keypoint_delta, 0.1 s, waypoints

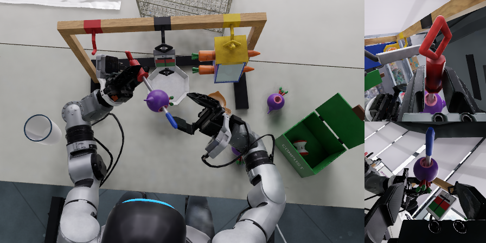R -3 703 208, -82 -53 23, 57 -68 46, 70. L -87 680 287, 72 -62 31, -58 -79 -22, 18. Camera 927, 0 97 25, 100 0 0

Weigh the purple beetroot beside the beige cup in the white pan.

R507517478503492532524499534 L500501500510512504490485496
